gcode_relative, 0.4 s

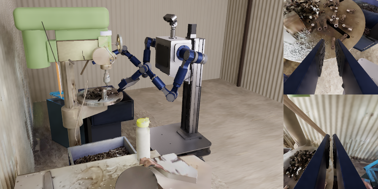R 661 -272 228, 94 12 -31, 12 -99 0, 4. L 526 34 57, 39 -63 -67, -86 -52 -1, 17. Base. Camera 1038 1835 702, -34 -88 -34, -93 36 0

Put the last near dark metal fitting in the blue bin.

T1 G91 G1 X0.0 Y0.0 Z0.0 A0.0 B0.0 C0.0 S4.2
T2 G91 G1 X-2.8 Y-6.0 Z-0.5 A0.0 B0.0 C0.0 S16.5
